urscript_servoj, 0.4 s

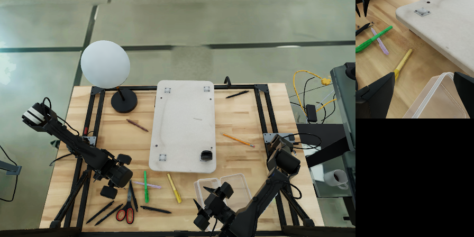R joints 50 129 107 -75 59 94, -221 -79 146, 60 62 -51, 73 -68 5, 57. L joints -34 80 40 -38 3 162, -147 260 45, -16 -13 -98, -95 28 11, 13. Camera -315 0 1023, 44 1 -90, -1 -100 -1
servoj([0.8731, 2.2464, 1.8647, -1.3065, 1.0289, 1.6465]) # right
rq_move(72) # right
servoj([-0.5877, 1.3965, 0.6945, -0.6707, 0.0588, 2.8228]) # left
rq_move(214) # left

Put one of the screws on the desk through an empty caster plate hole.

rq_move(71) # right
servoj([-0.7666, 1.3302, 0.5945, -0.5102, -0.0513, 2.9894]) # left
rq_move(218) # left
